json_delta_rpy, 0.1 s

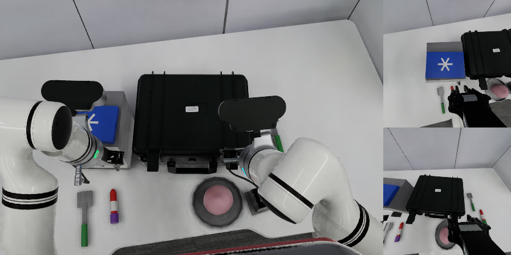R 339 -102 181, 45 -2 -89, -2 -100 1, 49. L 354 174 162, 20 -4 -98, -13 -99 1, 24. Camera 107 26 827, 42 -5 -91, -11 -99 0

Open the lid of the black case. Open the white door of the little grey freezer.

{"right": {"position": {"x": -4.8, "y": 4.0, "z": 0.3}, "rotation": {"roll": -0.2, "pitch": -1.0, "yaw": -1.1}, "grip": 0.79}, "left": {"position": {"x": -0.3, "y": 0.8, "z": -1.0}, "rotation": {"roll": 0.2, "pitch": 0.0, "yaw": -0.1}, "grip": 0.38}}
